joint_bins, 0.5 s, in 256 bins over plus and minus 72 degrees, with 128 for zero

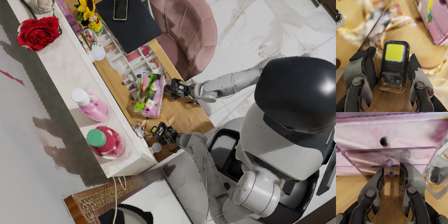R joints -64 -69 34 -72 -50 21 -4, 508 -52 30, 87 33 -36, 33 -94 -5, 21. L joints 82 -69 -47 -93 72 43 -23, 435 169 35, 82 10 -56, 3 -99 -13, 43. Camera 285 322 1508, 10 -18 -98, -88 -48 0

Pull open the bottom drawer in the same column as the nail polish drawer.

127 128 129 128 127 127 128 41 133 107 120 134 143 142 124 0
